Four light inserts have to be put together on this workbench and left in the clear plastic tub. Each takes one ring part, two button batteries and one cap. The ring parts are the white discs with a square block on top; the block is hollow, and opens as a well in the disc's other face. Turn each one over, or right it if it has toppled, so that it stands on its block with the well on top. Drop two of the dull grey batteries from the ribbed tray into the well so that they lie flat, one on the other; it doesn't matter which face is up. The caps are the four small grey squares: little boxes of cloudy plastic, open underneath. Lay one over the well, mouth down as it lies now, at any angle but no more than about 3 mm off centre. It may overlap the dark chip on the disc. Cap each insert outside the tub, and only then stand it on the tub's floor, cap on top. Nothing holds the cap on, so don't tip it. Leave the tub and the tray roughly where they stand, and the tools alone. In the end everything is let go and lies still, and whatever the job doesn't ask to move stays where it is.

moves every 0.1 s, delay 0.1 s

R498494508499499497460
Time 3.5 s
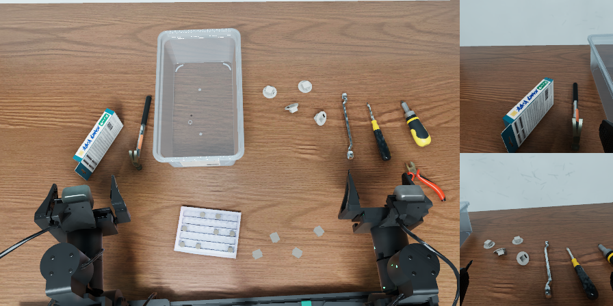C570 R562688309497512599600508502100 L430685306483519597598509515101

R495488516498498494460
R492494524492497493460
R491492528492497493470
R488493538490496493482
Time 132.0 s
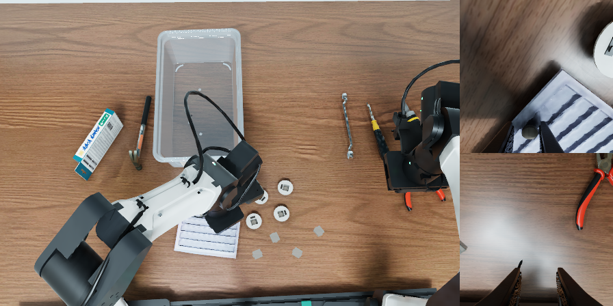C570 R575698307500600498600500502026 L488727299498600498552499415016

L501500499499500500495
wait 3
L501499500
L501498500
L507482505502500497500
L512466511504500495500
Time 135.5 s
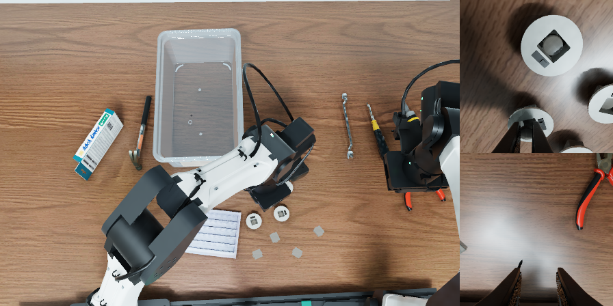C570 R575698307500600498600500502026 L511726309498600497553498415010

L503498501
L502498501
L502498501
L502498501
L502498501
L502498501
L502498501
L502498501
L502498501
L502498501
L505490504502500498510
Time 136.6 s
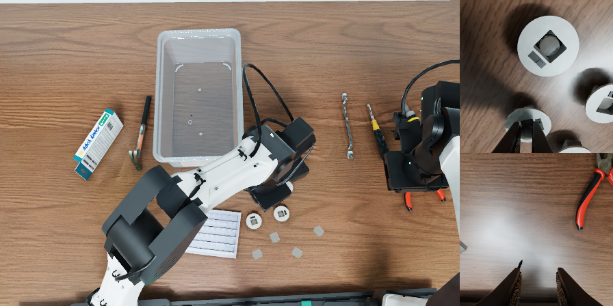C570 R575698307500600498600500502026 L511726309498600496552497415010

L508482507503500496510
L506467508504499496506
L503453507505499497500
L479456496504500498500
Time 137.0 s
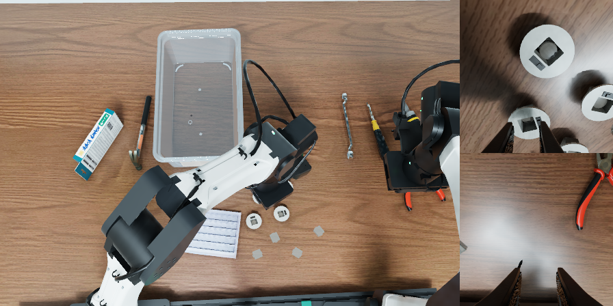C570 R575698307500600498600500502026 L512722310499600496552497415019

L458465488504500499500
L440484483
L436499484502500502500
L440509485502501503500
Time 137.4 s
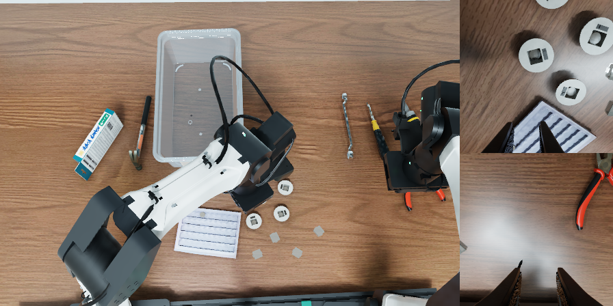C570 R575698307500600498600500502026 L500713305501600498553498415019

L444510485503502503500
L455515490503502503500
L464521494503502503500
L477523497503502503500
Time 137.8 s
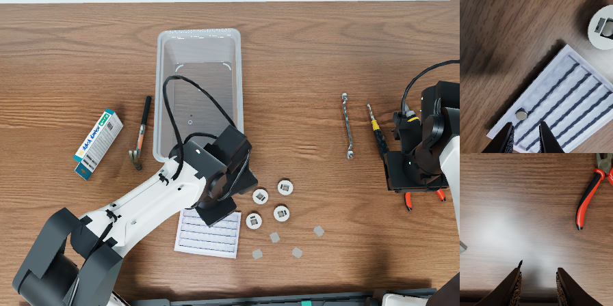C570 R575698307500600498600500502026 L485718301501600499553498415019

L486521498502501503500
L492511500501501503500
L492506500500500503500
L491509496498500504500
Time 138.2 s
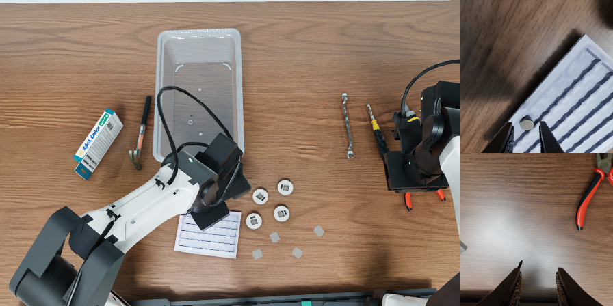C570 R575698307500600498600500502026 L482723301502600501551500414019

L492513494496499504500
L491513494496499504500
L492511495497499504500
L492507496498499503500
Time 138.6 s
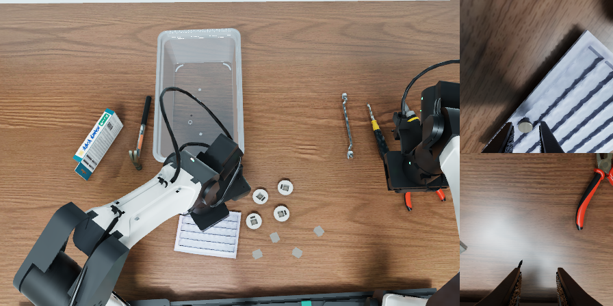C570 R575698307500600498600500502026 L482724300500600499551499414019

L493507497498499503500
L493507497498499503500
L493506497498499503500
L493505497
L493505497
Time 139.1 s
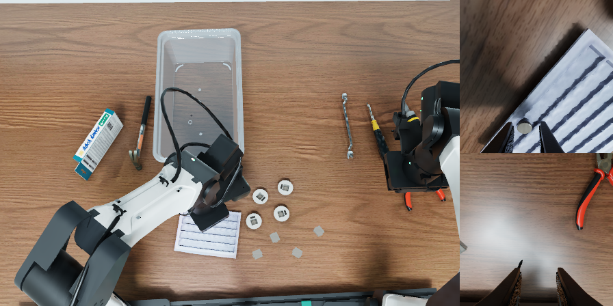C570 R575698307500600498600500502026 L482725300500600498551498414019

L493505497
L493505497
L493505498
L493505498
L493505497
L494504498
L494504497
L494504497
L494504498
L495505498
L497506499498499501500
L496508499497498502500
L495508499497498502500
L496506500498498502500
L497503500
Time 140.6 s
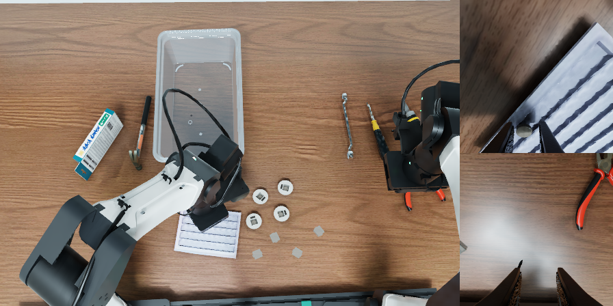C570 R575698307500600498600500502026 L481727299498600496552497414019

L498502500
L498502501
L498502501
L498502501
L498502501
L498501501
L498501501
hold
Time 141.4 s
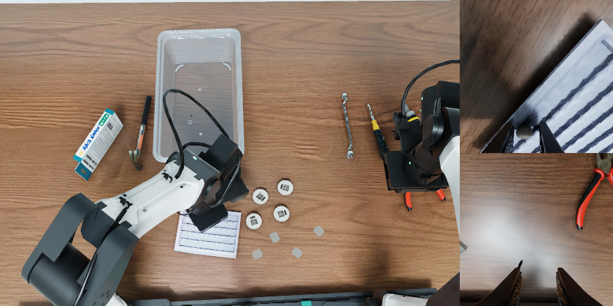C570 R575698307500600498600500502026 L481727299497600495552497415019

hold
L499500501500499500489
L499500501500500500489
L500500501500500500495
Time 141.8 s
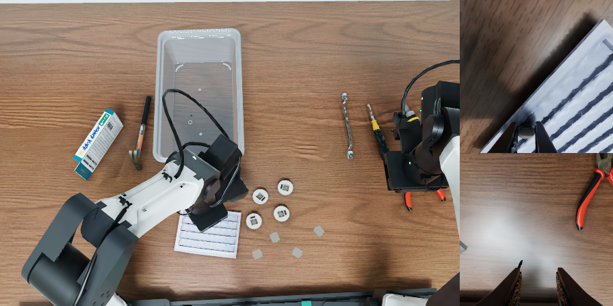C570 R575698307500600498600500502026 L480727299497600495552497415012

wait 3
L500499500
hold
L504483505502500498500
L507467510505500497500
L512454511506498496500
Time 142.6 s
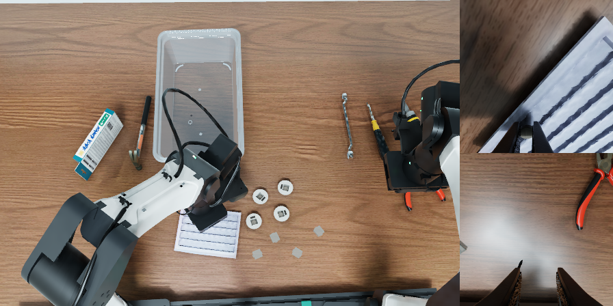C570 R575698307500600498600500502026 L480726299497600494552496415010

L515445511507497495500
L531457514506497497500
L547472517504498499500
L564491519503499500500
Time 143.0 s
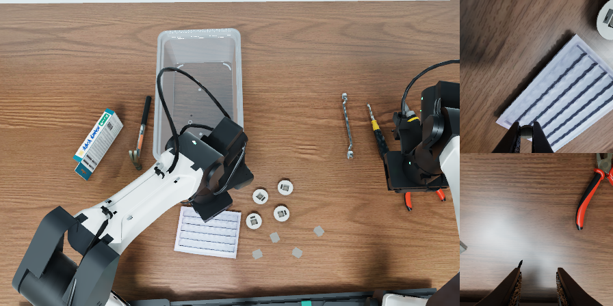C570 R575698307500600498600500502026 L486713303499600497554498416010

L569506519502498501500
L566516519503497500500
L561521519504497499500
L538523510503497499500
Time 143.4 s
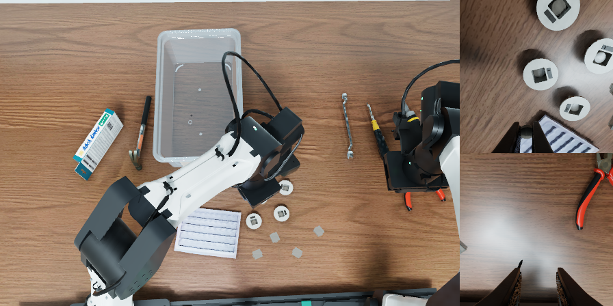C570 R575698307500600498600500502026 L508716309499600498553499415010

L519523503502497498500
L506512498
L500507495
L493510489498500504500
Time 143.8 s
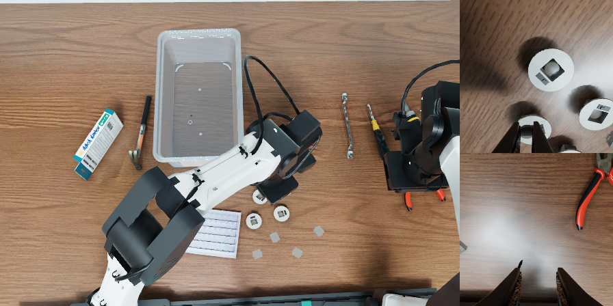C570 R575698307500600498600500502026 L515722312502600500555499417010

L488515485497500505500
L488513489497502505500
L491508494498503503500
L495504498500503502500
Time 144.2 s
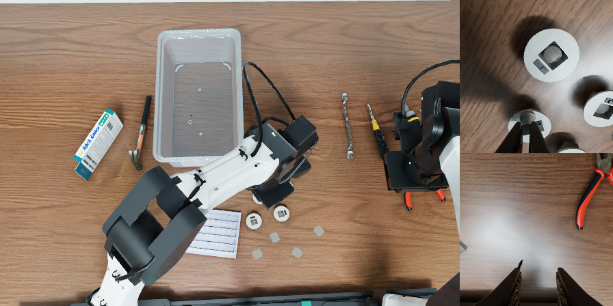C570 R575698307500600498600500502026 L513724310499600498555499417007

L497503496500503502500
L500500500500500500500
hold
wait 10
L502504501500500499512
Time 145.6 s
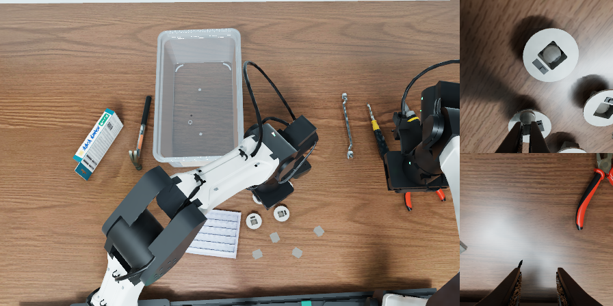C570 R575698307500600498600500502026 L513724310499600498554499416007

L504508502500500499512
L503508501499500499507
L501506499
L501502499
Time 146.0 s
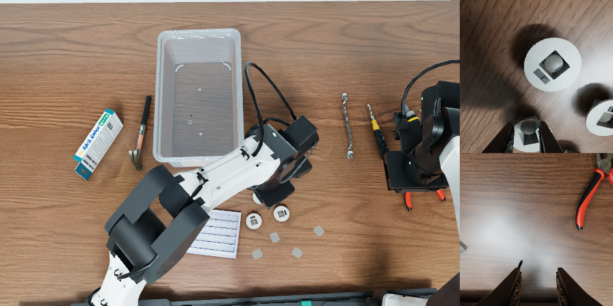C570 R575698307500600498600500502026 L513726311500600498554499416019

hold
hold
hold
L500501500
hold
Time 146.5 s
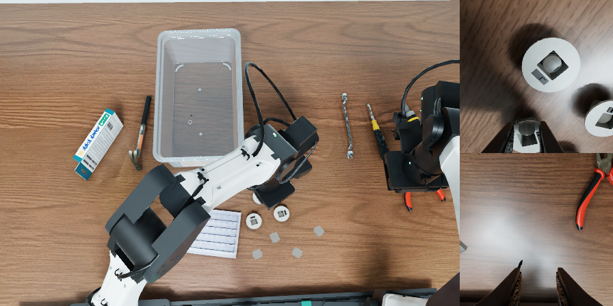C570 R575698307500600498600500502026 L513726311500600498555498416019

hold
hold
hold
hold
hold
hold
L499501499
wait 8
L500501500500500501500
L500502500
hold
hold
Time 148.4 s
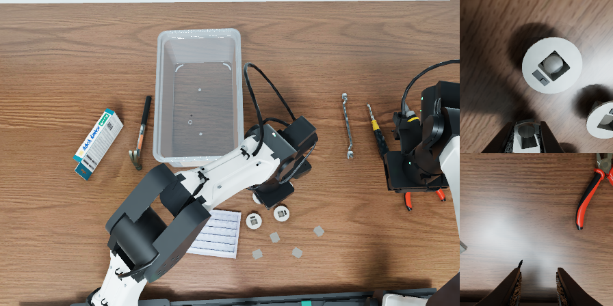C570 R575698307500600498600500502026 L513727310500600497555497416019

hold
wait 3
L500500500500500501489
L500500500500500501489
L500500500500500500495
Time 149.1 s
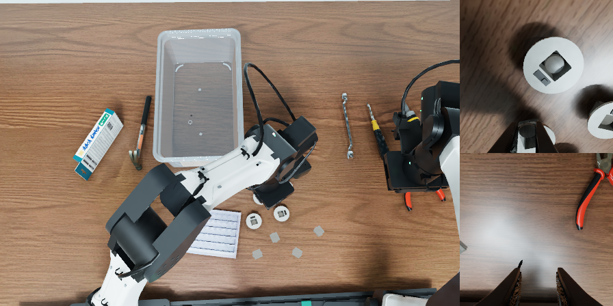C570 R575698307500600498600500502026 L513727311500600497555498416012

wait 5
L501499500
hold
L505485504502500498500
L509470508504500496500
L502475501503498499500
L495482494503497501500
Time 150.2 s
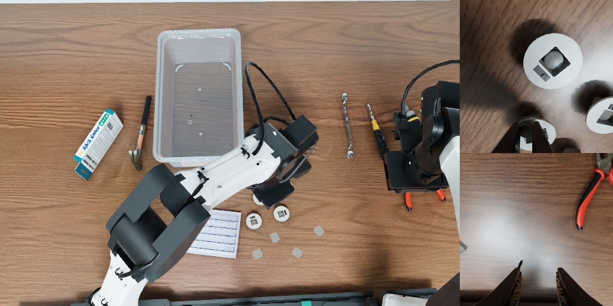C570 R575698307500600498600500502026 L513725311499600497555498416010

L492488493503497502500
L492490495504497501500
L497487499504500499500
L499485500504502497500
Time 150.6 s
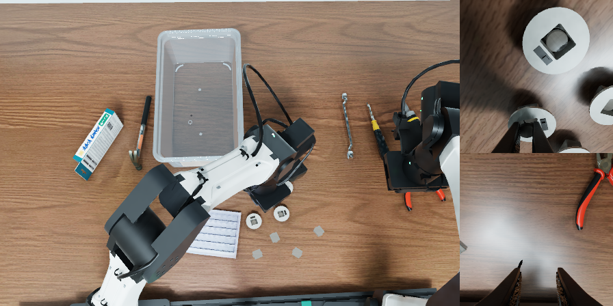C570 R575698307500600498600500502026 L510726308496600494557498418010

L503484503505502496500
L505484505505502495500
L504489504504502497500
L501495502502501499500
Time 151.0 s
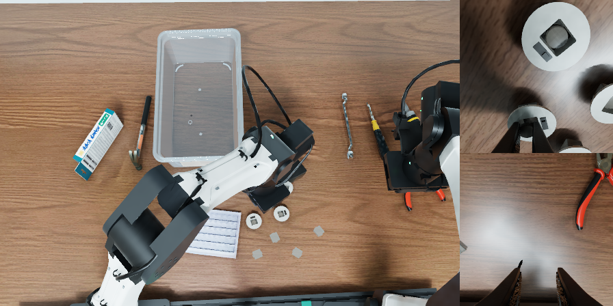C570 R575698307500600498600500502026 L510727308496600495556498417010

L501495501
L501495501
L501495502
L501495502
L501495502
L501495501
L501495501
L501495501
L501495502
L501495502
L501495501
L501495501
L501495501
L503495499502499499500
L505496496502497499500
L503496497502498499500
L501496499501501499500
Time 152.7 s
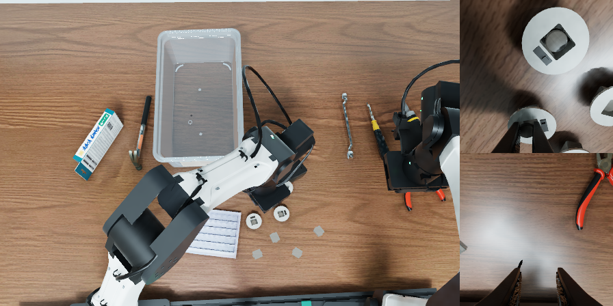C570 R575698307500600498600500502026 L510727309496600496556499417010

L501496499
L501496499
L501496499
L501496499
L501496499
L501496499
L501496499
L501496500
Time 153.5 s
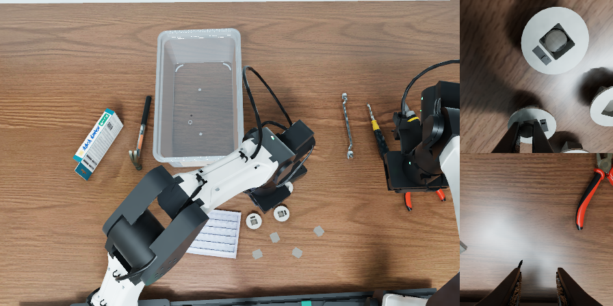C570 R575698307500600498600500502026 L510727308496600496556499417010

L501496500
L501496500
L501496500
L501497500
L501497500
L501498500
L501498500
